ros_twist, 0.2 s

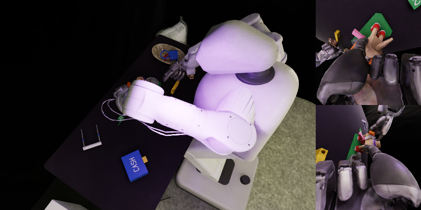R 410 -101 116, 12 96 -25, -35 28 90, 20, tips -45 -80 198, -43 -106 197, -25 -77 96, -5 -81 91, 14 -87 80. L 519 108 107, -1 -26 -97, 100 -7 0, 55, tips -48 64 200, -48 131 199, -22 72 103, -2 75 100, 16 82 87. Camera 62 534 1045, 27 -43 -86, -85 -53 0

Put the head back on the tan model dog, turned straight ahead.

right_twist: {linear: {x: -0.033, y: -0.125, z: -0.012}, angular: {x: -0.20, y: -0.34, z: 0.38}}
right_gripper: {position: 0.023}
right_thumb: {thumb_x: 0.000, thumb_y: 0.000, thumb_z: 0.000}
right_index: {index_x: 0.000, index_y: 0.000, index_z: 0.000}
right_middle: {middle_x: 0.000, middle_y: 0.000, middle_z: 0.000}
right_ring: {ring_x: 0.000, ring_y: 0.000, ring_z: 0.000}
right_little: {little_x: 0.000, little_y: 0.000, little_z: 0.000}
left_twist: {linear: {x: -0.001, y: 0.001, z: 0.012}, angular: {x: 0.00, y: 0.00, z: 0.00}}
left_gripper: {position: 0.039}
left_thumb: {thumb_x: 0.000, thumb_y: 0.000, thumb_z: 0.000}
left_index: {index_x: 0.000, index_y: 0.000, index_z: 0.000}
left_middle: {middle_x: 0.000, middle_y: 0.000, middle_z: 0.000}
left_ring: {ring_x: 0.000, ring_y: 0.000, ring_z: 0.000}
left_little: {little_x: 0.000, little_y: 0.000, little_z: 0.000}
